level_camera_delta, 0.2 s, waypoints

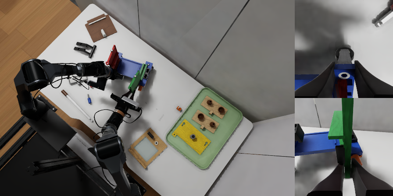R -78 1102 274, 43 31 85, 89 1 -46, 12. L -194 1130 378, 8 97 24, -94 0 33, 30. Camera 1191, 0 98 22, 100 0 0

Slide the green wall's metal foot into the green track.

R499502500499499500488 L500500500500500500470
